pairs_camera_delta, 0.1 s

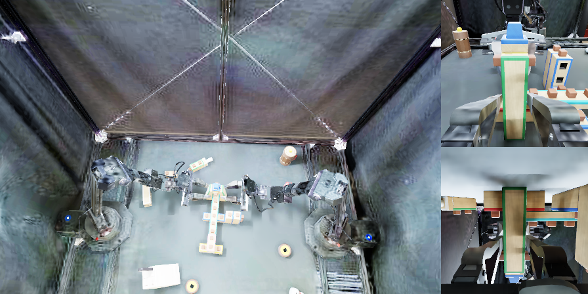R 22 196 1207, -98 1 20, -8 89 -45, 32. L -53 192 1216, 97 19 14, -10 89 -45, 31. Camera 1246, 2 -44 -90

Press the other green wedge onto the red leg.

R: position x=+0 y=-1 z=+0 rotation rx=+0.0 ry=+0.0 rz=+0.1 grip=+15 | L: grip=-31
